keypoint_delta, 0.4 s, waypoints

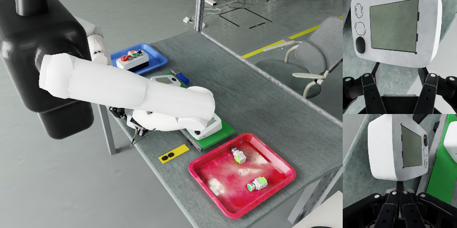R -85 803 790, 10 79 61, 44 -58 69, 0. L -176 822 868, 29 96 2, -48 17 -86, 62. Camera 870, 0 69 72, 100 0 0

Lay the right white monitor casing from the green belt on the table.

R492525500492501499496496506 L503521497507498500502499493
